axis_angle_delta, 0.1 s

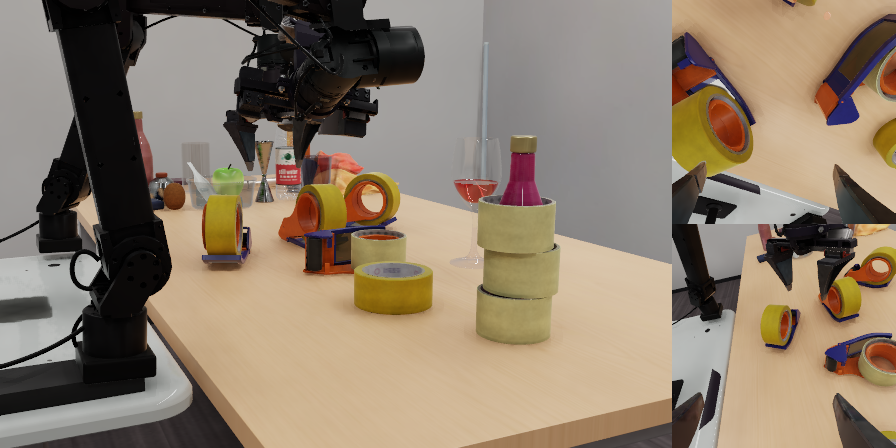R 243 -147 239, 3 92 -39, 97 -11 -19, 87. L 311 94 166, -7 -16 -98, 61 -79 8, 85. Camera -103 -1048 288, 41 89 -18, 91 -42 0

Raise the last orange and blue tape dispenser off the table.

right position: 0.0 0.0 0.0; rotation: -0.57 -0.06 -0.82 0.2; gripper: 8.8
left position: 1.2 -3.0 -1.0; rotation: 0.59 -0.59 -0.56 10.9; gripper: 8.6
